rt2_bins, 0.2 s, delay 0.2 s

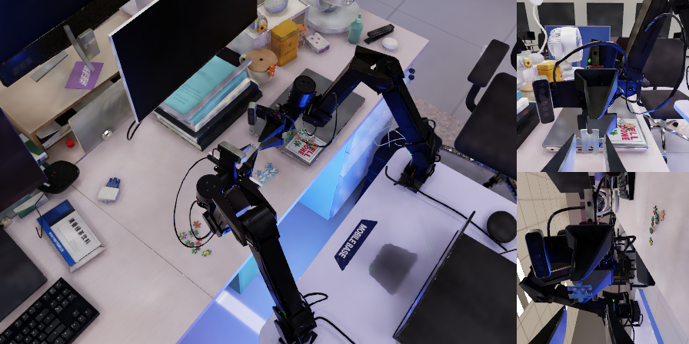R 356 -21 146, -3 100 3, -2 3 -100, 29. L 360 20 154, 2 -100 8, -100 -2 1, 21. Camera -120 610 1219, 33 -43 -84, -79 -61 0

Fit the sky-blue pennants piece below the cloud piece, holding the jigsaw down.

0 128 128 127 128 128 129 169 128 128 128 128 128 128 210
